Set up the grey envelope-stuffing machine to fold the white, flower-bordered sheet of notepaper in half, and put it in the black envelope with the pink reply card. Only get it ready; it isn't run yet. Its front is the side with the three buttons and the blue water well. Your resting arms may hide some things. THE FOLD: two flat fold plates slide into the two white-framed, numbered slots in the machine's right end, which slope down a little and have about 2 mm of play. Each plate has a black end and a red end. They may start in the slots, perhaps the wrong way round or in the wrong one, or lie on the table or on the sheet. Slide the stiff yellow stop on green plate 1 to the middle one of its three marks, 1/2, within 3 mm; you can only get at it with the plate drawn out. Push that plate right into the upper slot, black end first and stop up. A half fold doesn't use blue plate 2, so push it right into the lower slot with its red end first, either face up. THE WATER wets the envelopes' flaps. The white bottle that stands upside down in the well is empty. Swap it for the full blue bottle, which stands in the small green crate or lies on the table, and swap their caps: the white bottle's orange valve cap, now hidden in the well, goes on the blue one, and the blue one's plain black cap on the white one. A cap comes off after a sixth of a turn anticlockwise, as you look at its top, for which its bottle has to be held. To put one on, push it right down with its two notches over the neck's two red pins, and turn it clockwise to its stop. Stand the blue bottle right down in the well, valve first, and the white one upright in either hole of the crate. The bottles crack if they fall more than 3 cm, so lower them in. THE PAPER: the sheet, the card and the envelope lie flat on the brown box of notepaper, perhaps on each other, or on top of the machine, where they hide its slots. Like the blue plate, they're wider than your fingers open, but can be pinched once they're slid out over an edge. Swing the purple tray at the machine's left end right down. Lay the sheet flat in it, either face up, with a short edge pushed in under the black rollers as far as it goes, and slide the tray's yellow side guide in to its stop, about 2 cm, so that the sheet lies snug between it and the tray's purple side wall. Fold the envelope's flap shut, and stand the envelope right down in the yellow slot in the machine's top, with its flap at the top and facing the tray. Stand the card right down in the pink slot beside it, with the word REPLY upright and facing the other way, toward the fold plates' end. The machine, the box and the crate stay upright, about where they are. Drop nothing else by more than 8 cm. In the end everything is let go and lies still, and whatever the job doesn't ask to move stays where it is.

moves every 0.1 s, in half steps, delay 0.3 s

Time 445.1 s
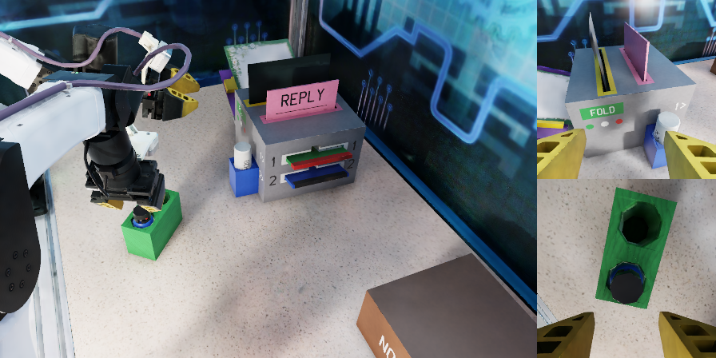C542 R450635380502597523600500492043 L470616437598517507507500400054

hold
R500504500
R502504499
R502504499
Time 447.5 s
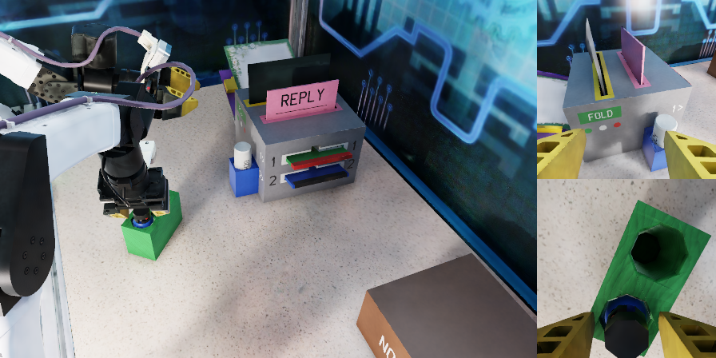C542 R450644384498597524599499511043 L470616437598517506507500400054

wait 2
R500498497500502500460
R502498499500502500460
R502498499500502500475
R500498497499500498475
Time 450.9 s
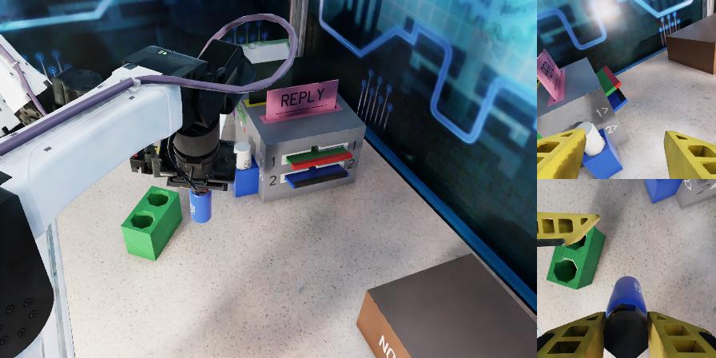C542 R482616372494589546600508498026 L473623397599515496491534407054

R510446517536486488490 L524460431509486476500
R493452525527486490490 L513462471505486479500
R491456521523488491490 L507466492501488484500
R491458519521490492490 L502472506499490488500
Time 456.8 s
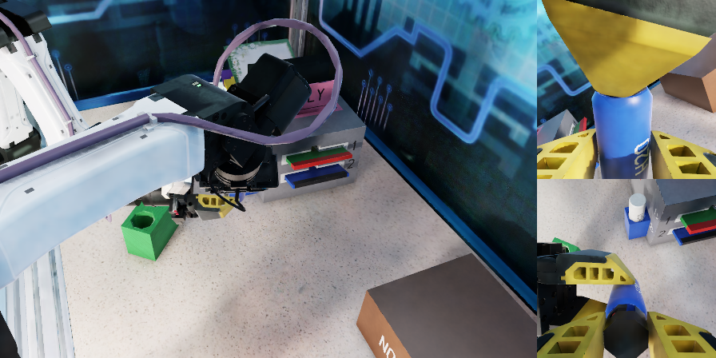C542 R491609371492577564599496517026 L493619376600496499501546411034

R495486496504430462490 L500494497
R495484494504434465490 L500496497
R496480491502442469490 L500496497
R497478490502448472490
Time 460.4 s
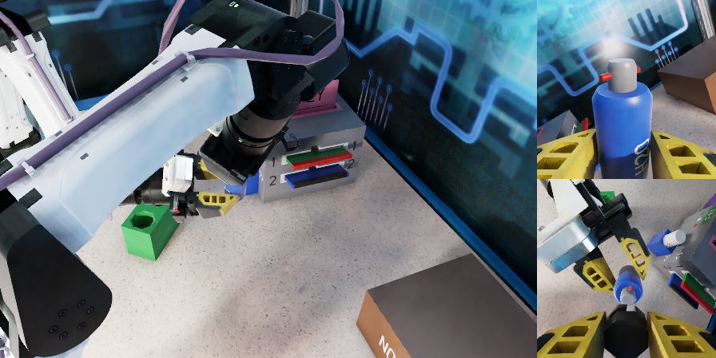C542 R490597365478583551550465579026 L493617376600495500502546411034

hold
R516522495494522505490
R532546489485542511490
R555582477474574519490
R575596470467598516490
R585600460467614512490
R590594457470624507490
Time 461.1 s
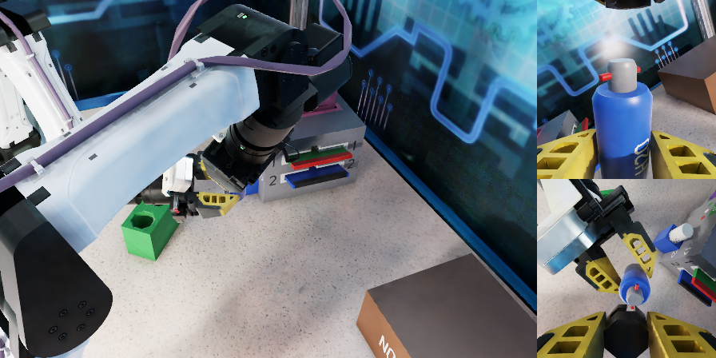C542 R492604364476585547563477574026 L493617376600495500502546411034

R587592449474628502490 L512496526492494499490
R585592443477632499490 L522492551483488497490
R580592436479634495490 L535486586473482497490
R575590430482636493490 L543484610466478495490
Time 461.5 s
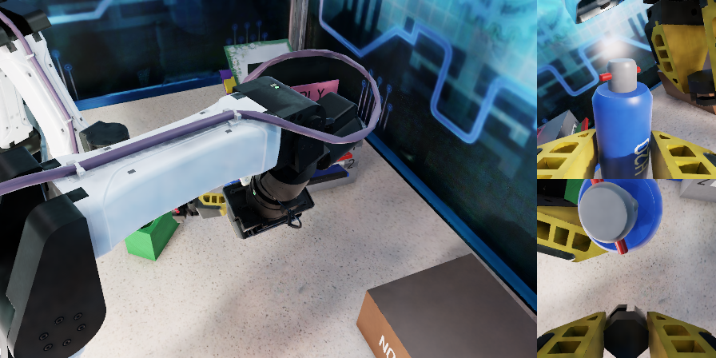C542 R500625357485592536594502533026 L493617376600495500502546411034

R568586423486638488490 L542482618461478494490
R563584419488638484490 L537482614460480492490
R556566427492624479490 L530482609460482492490
R553550437494610475490 L528484609460484492490
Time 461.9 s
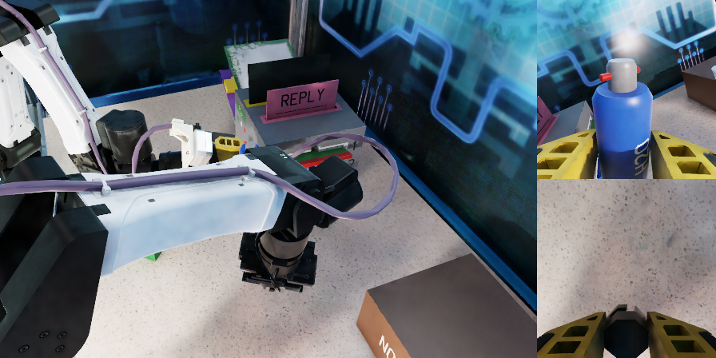C542 R506645345497597524595510471026 L500615393599492515517532407034

R549532462499576471490 L522488598462486493490
R545522480502548472490 L518490586468490494490
R542518494503528473490 L510506547479496498490
R536522496502518476490 L506522515488502501490
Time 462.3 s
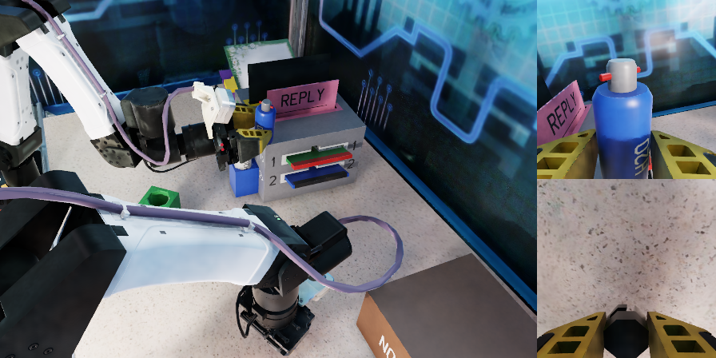C542 R507659334506599514568506427026 L505611413595490530531511406034

R532516494499512478490 L503536498496506505490
R525512489497510482490 L502544493499506506490
R523506488495508484490 L500544493501506504490
R519508486495508486490 L497540492
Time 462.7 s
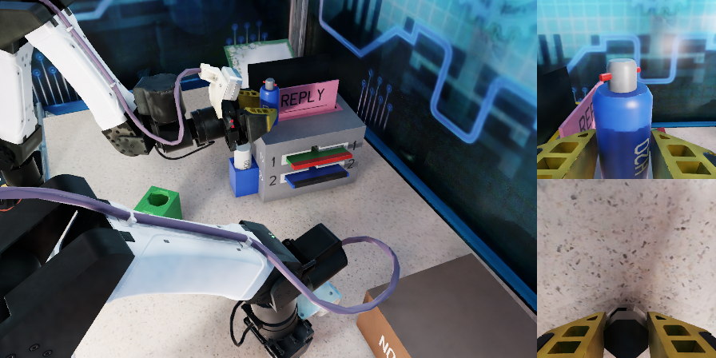C542 R510662335512598517562506421026 L506612420593490535536501407034

R517508485493506488490 L495530494
R515508484493506488490 L494522495
R514504485495506489490 L492514496
R513500491496504491490 L490512497
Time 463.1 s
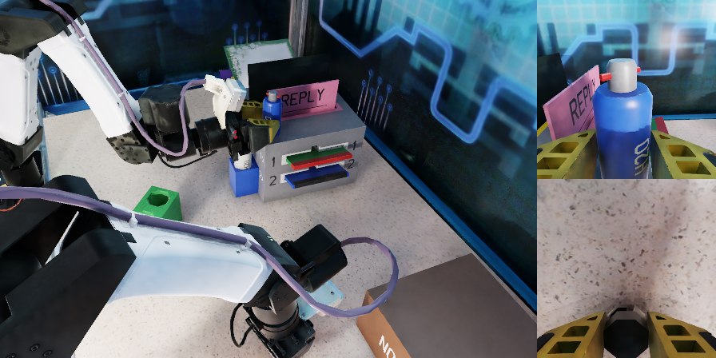C542 R511662335515597517561505421026 L507617420593491535535501406034

R511498495498504494490 L492516496
R504498495 L492516496
R500496497 L492514496
L495510496
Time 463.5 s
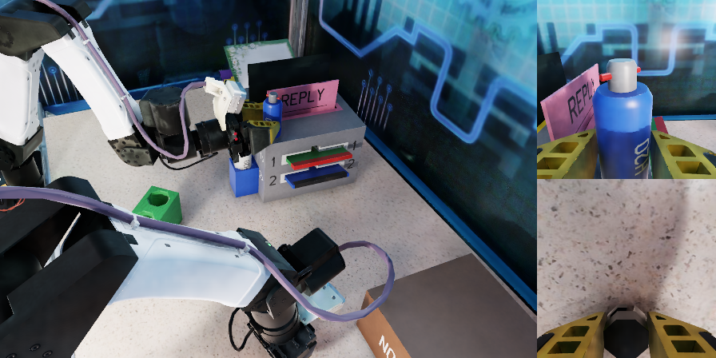C542 R512663334519597515560500420026 L507617420593490534534501406034

L496504498
L497504500
L498504501
L500504500
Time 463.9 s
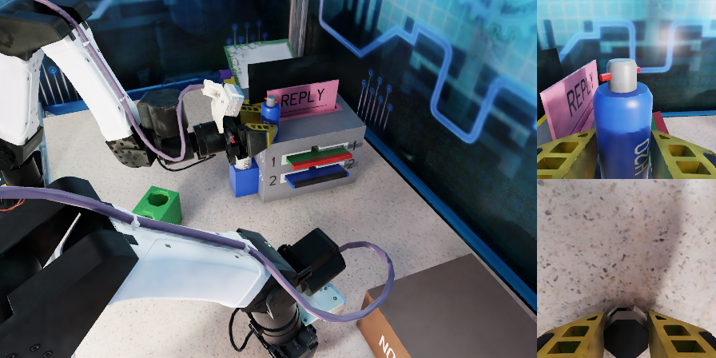C542 R513663334520597514559500419026 L506618419594491533533501406034

hold
L500504500
L498504501
L498504501
L500504500
L500504500
R498498501500498500517 L498502501
R498498501500498500517 L500500503
R498498501500498500515
hold
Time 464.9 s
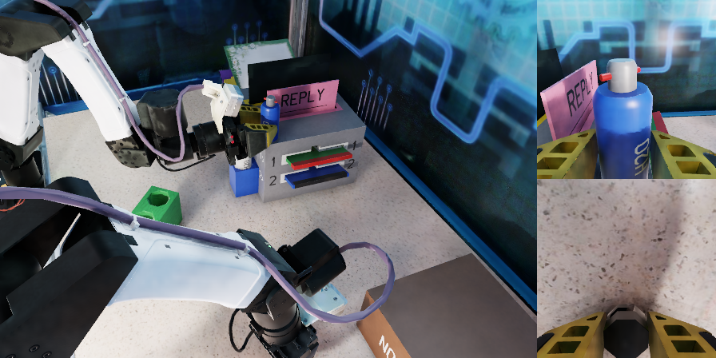C542 R513663333520597514559500419027 L506618419594491533533501406034

L499500498500500503524
L499500498500500503524
L500500500500500503521
L501490502
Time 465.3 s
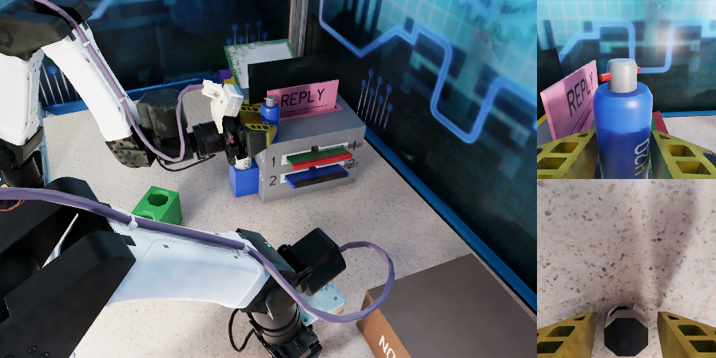C542 R513663333520597515559500419041 L506618419594491533533501406035

L500484500
L500482500498500494500
R500482503 L502484499498500494500
R500464500 L503488500
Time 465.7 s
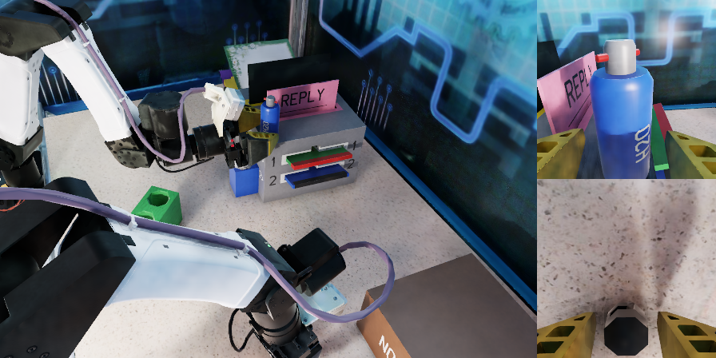C542 R513663333520597514559500419041 L506620419594494533533503406056

R501446502 L502490499
R508432507 L502490499
R512444509 L489488495
R510464507 L477488492
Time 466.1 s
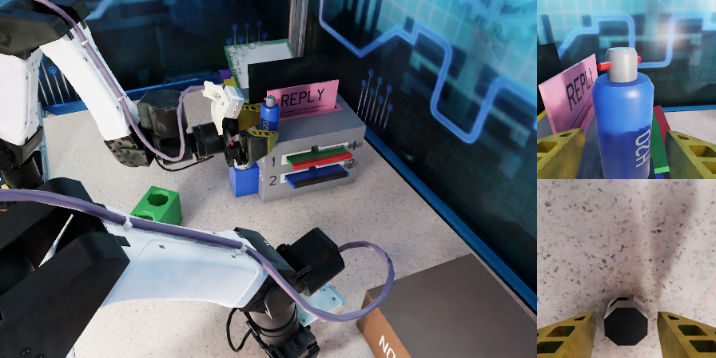C542 R511661332518597513559500419041 L506620419594494533533502406056

R505484504 L466488490
R505490506 L458494486
R509490508 L451498484
R513488511 L446500487
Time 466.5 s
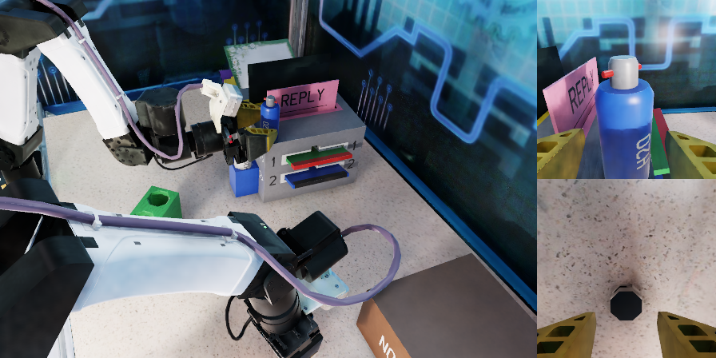C542 R511655332519597514559500419041 L504618418595493532532502405056

R513490511 L440498489500494497500
R510494507 L441496491499492496500
R502500503 L466492505499498513500
R500504500 L493490518500504530500
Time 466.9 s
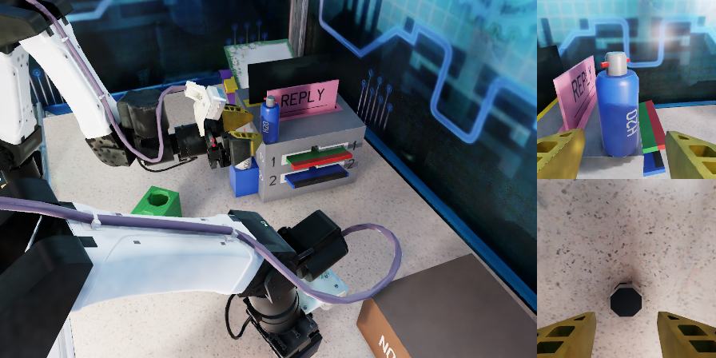C542 R512654333520597514559500419041 L497618414595494529529502404056

R500504500 L500514530496510555500
R500504500 L504552532492518578500
R498504501 L483606525486522592500
R498504501 L460648517482522600500
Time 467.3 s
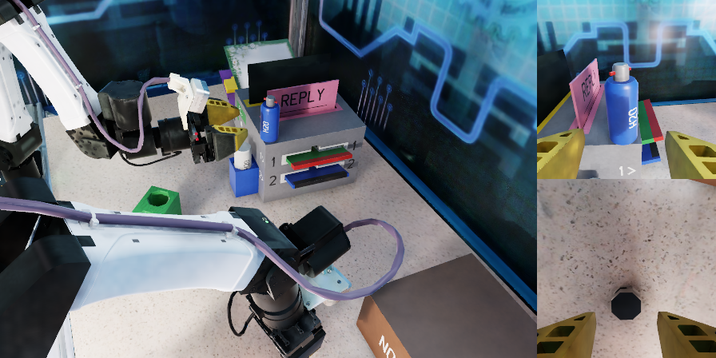C542 R513653333520597515559500419041 L493611416596499529529502404056

R500504500 L440662507479520593500
R500504500 L434648504477514581500
R500504500 L450598499483510555500
R500504500 L469554495489506533500
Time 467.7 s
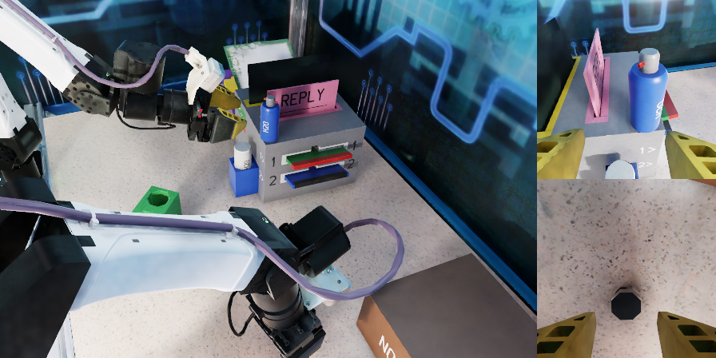C542 R513653333520597515559500419041 L490622421591535520520503402056

R500504500 L486524495495504516500
R500504500 L495508496498502507500
R500504500
R499504498
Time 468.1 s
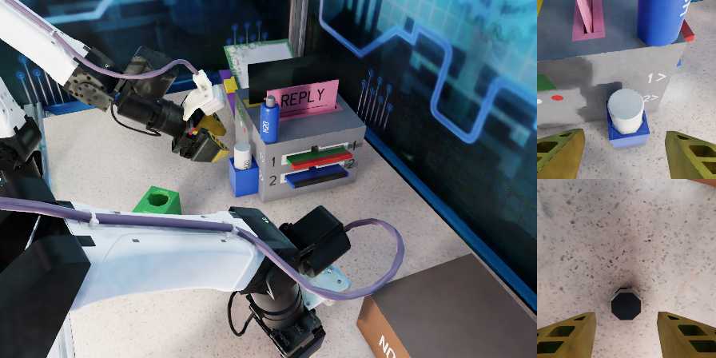C542 R513653333520597515559500419041 L483634421582556514516501401056

L503498500
L504496502
L504498502
hold
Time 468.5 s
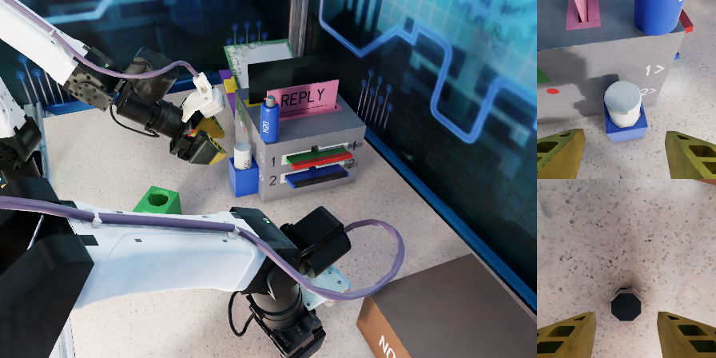C542 R513653333520597514559500419041 L483634421581557513515500401056

hold
hold
hold
hold
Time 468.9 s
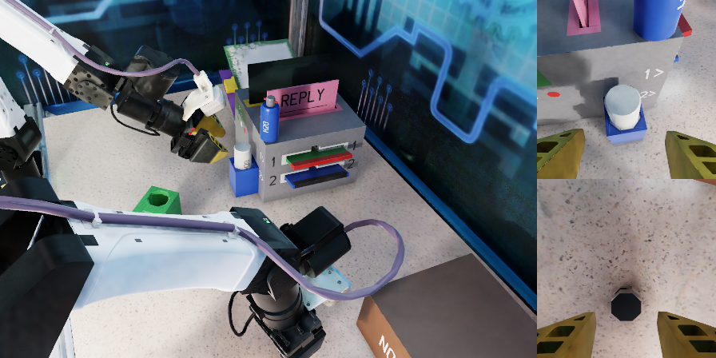C542 R513653333520597514559500419041 L483633421581557513516500401056

L508508504
L516514505
L525520507
L531526505498500501500
L535524504
L540516503
L541512502500500493500
L540512500501502492500
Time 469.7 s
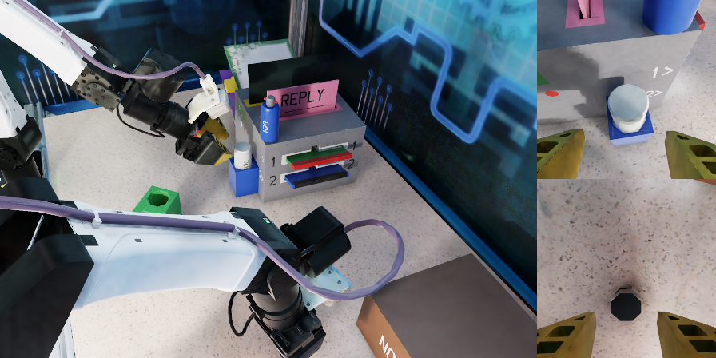C542 R513653333520597514559500419041 L486637423579560514517500401056

L540514500501502492500
L541514502501502492500
L534508502501502492500
L524502499502502493500
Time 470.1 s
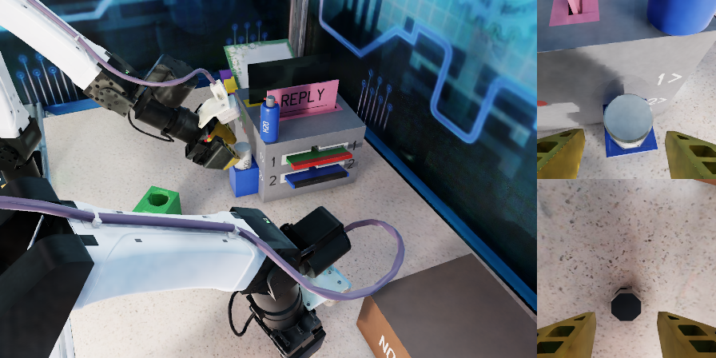C542 R513653333520597514559500419041 L490640423579560514517500402056

L519498499502502493500
L516498498502502493500
L515500497501502494500
L513504498
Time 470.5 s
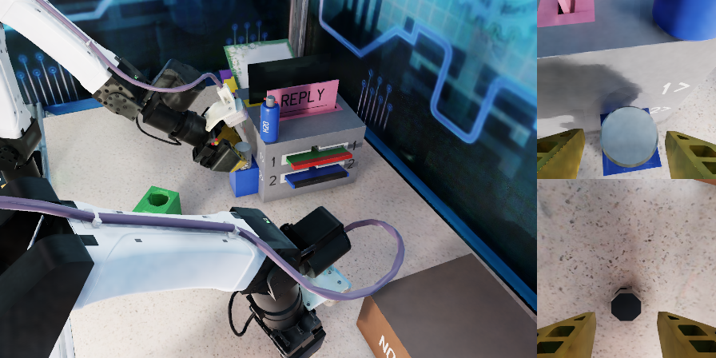C542 R513653333520597514559500419041 L492641424579559514518499402056

L510504497
L506500498
L504496499
hold
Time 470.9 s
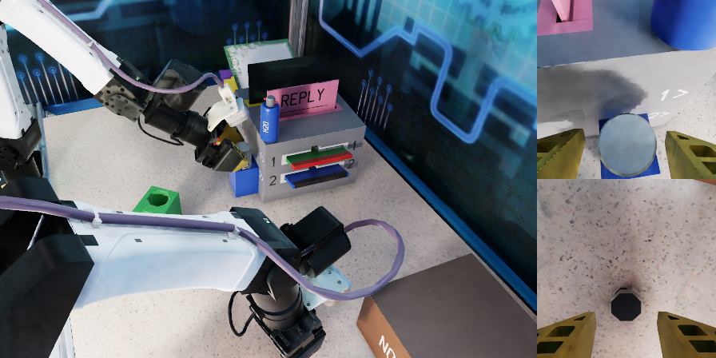C542 R513653333520597514559500419041 L493641424580558514518499402056

hold
hold
hold
L499502498501500502460
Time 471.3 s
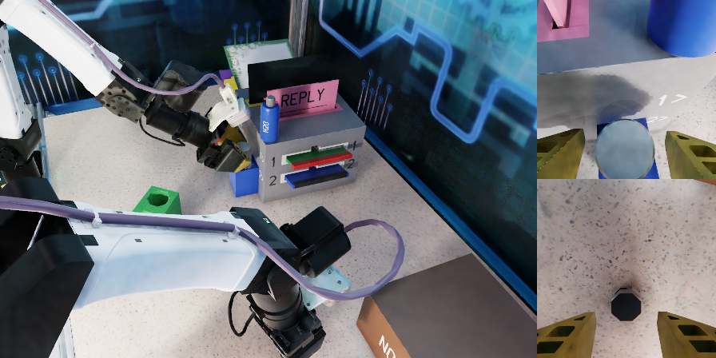C542 R513653333520597514559500419041 L494641424581557513517499401056

L499502498501500502460
L498502501501500502462
L498502501501500502467
L497502500501500502467
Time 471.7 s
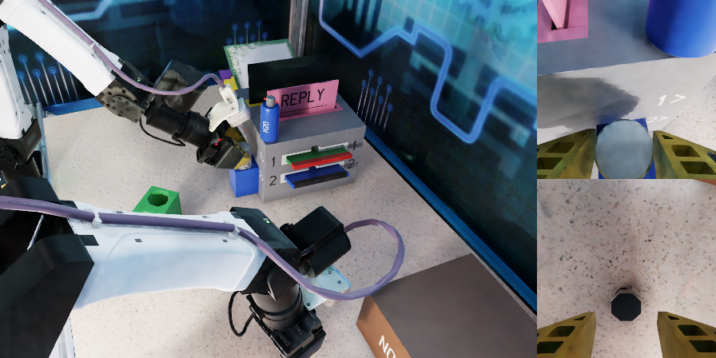C542 R513653333520597514559500419041 L494641424581557513517499401033

L499502498500500500467
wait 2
L497482500
L497462500
L497442500
L494428499
L493410500
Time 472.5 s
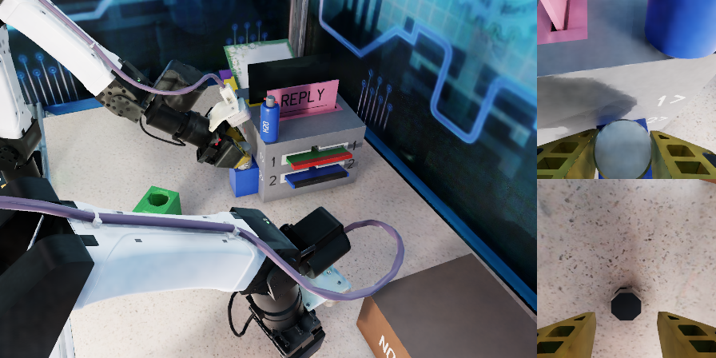C542 R513654333520597514559500419041 L495640424581557513517499401033

L493402500
L490402500
L486412501
L486438501
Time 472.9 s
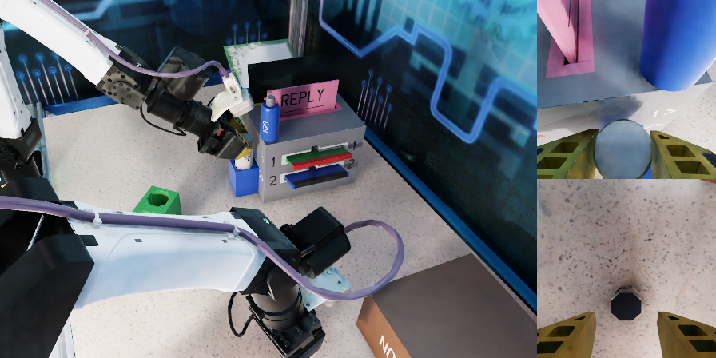C542 R513654333520597514559500419041 L496632423581558513516500401033

L481464501
L478486501
L481488501
L460480492
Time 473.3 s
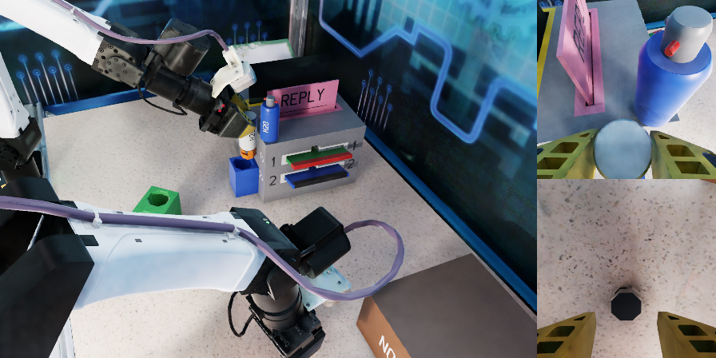C542 R513654333520597514559500419041 L496622423582556513516499401033

L439476485
L449472451469500488490
L468486419439500481490
R521480505525498489505 L506496389403504477490
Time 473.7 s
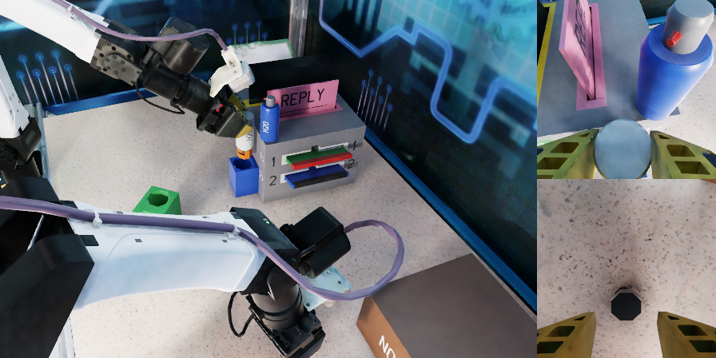C542 R513654333520597514559500419041 L494620423582556513516499401033

R540458510549496482505 L534490371377506471490
R555414527584486466509 L542468358359514470490
R569364556614478449507 L539462350349522474490
R538326586629460435511 L514458346347534488490
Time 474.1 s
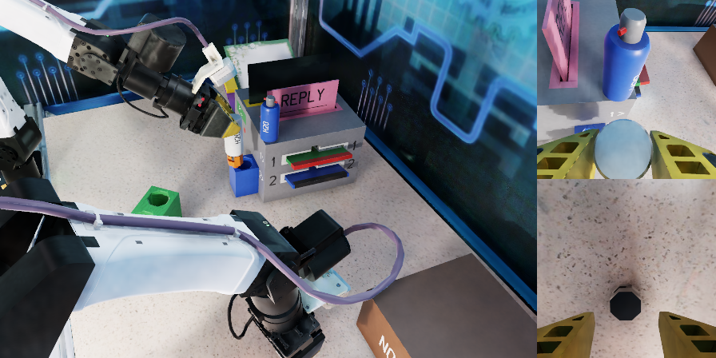C542 R512655331518597518558504419046 L491617411587549495514466407033

R504304604631448429507 L494446346348546495490
R452302604619438425508 L474438363365550502490
R418298597609436425505 L461442380382552505490
R386310581593438427500 L464454420421540504490
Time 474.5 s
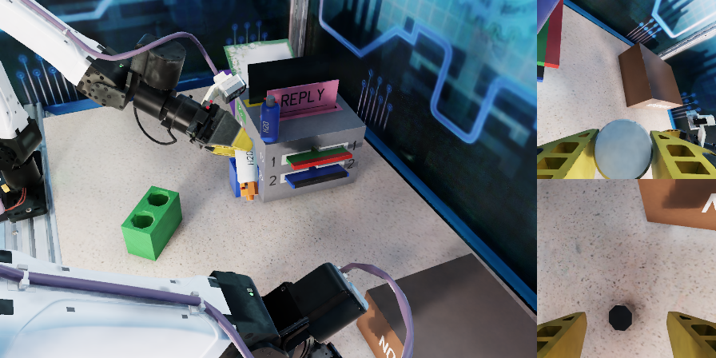C542 R517642333533571562564531430058 L497615390588526460503413451033

R362322569581440428500 L470468452451526501490
R364344555567448436500 L479482478473514500490
R379364541556456444500 L483496487484508499490
R426392524541472458500 L486508491491506502490
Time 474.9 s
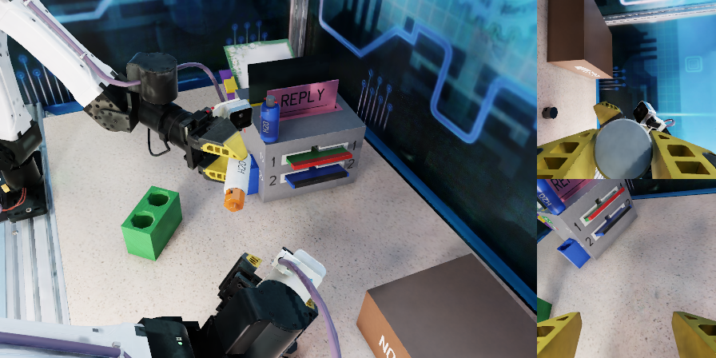C542 R502625345527529592587534464063 L494608376578504437500400493033

R459420512528482470500 L487514492494506502490
R481440504519490479500 L490516493497504502490
R485452503514492482500 L495510494
R487458502513492483500 L498506497
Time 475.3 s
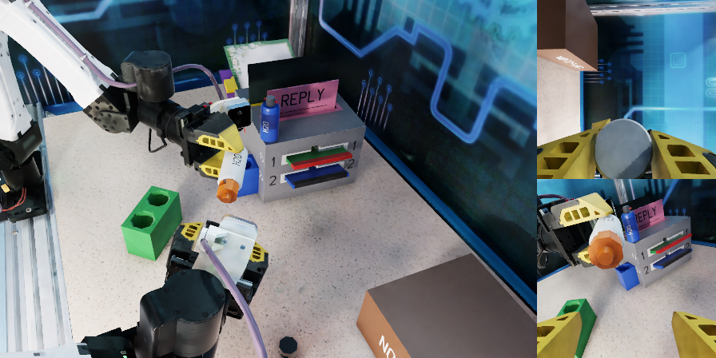C542 R488613349515508599596524483063 L493606375576500435499400499033

R487460502511492485500
R487464502511494487500
R491472502507496490500 L501504502
R496482501505498494500 L501504502
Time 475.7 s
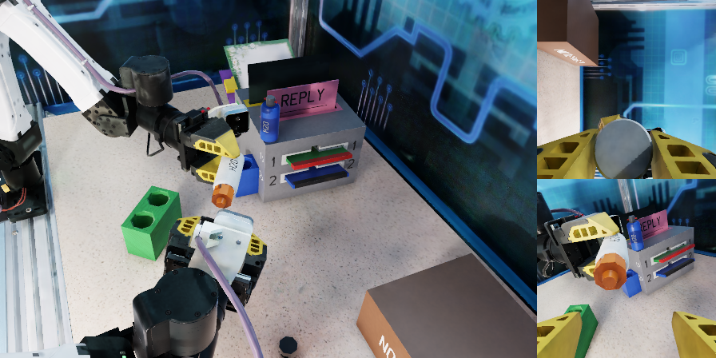C542 R488611350514504599597521486063 L492607374575499434500400501033

R498492501
hold
hold
hold
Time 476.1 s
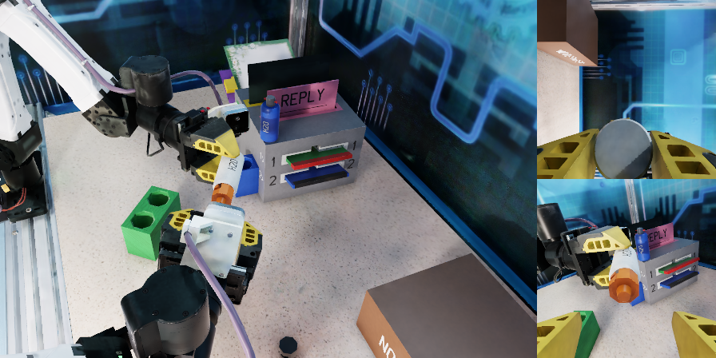C542 R486607350512500599598517488063 L492607374575499434500400501033

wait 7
R504500519499500498500
R507496537
R510496547500500497500
R523492548501504494500
R525490541502508493500
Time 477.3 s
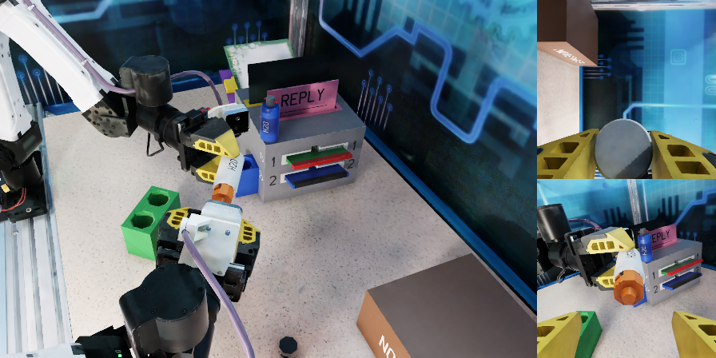C542 R484607352508500600598518492063 L492607374575499434500400501033

R526486538504508492500
R523484525506508491500
R522486513504508492500
R519488506504508492500
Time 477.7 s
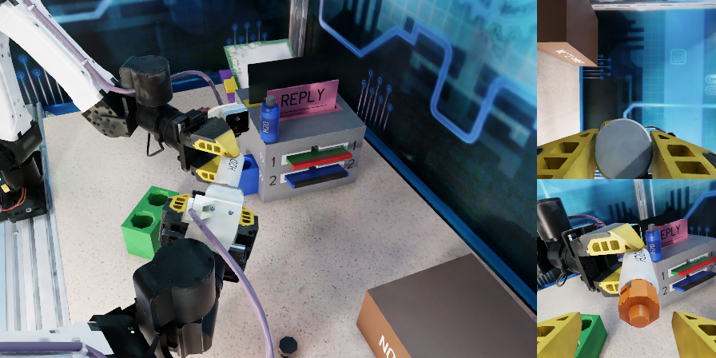C542 R485608359507502600598519493063 L492607374575499434499400500033

R516486505504506492500
R516488505504506492500
R514488505502506493500
R512490503502504493500
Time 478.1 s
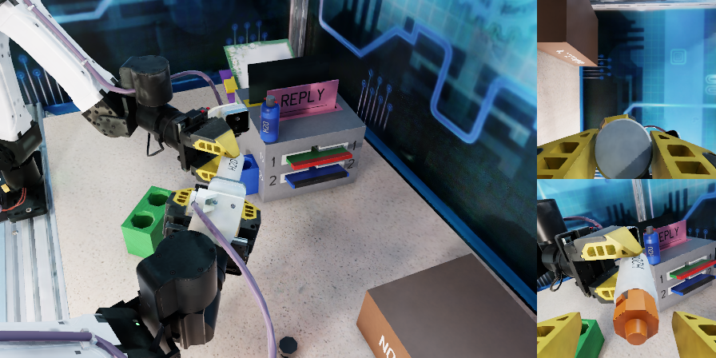C542 R486608360508501600598519492063 L492607374575499434499400500033

R508494504
R504500502
hold
hold
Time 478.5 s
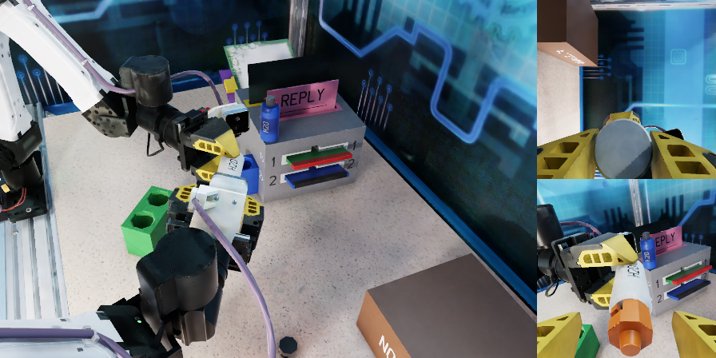C542 R487606361510500600598516490063 L492607374575499434499400500033

hold
hold
R500502500498500501460
R500502500498500501460
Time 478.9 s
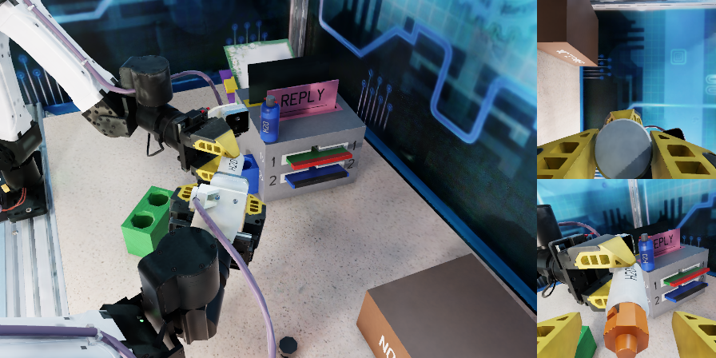C542 R487606361510499599598515490063 L492607374575499434500400500033

R500502500498500501460
R499502498500500503474
R499502498500500503474
R499502498500500503475
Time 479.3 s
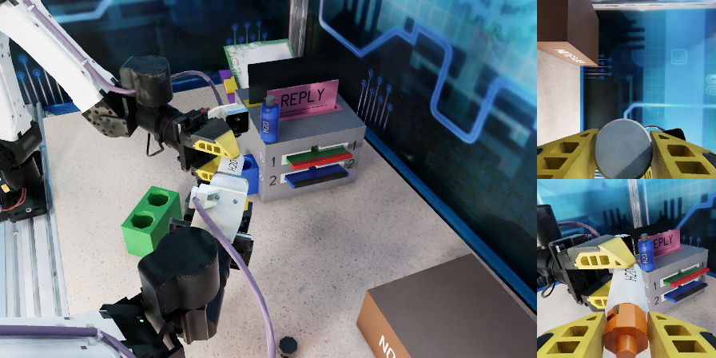C542 R488606361511499599598515490027 L492607374575500434500400500033

R500502500
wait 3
R499500498497500482490
R499502498496500461490
R500502500492500439490
R499500498493500426490
R499500498491500420490
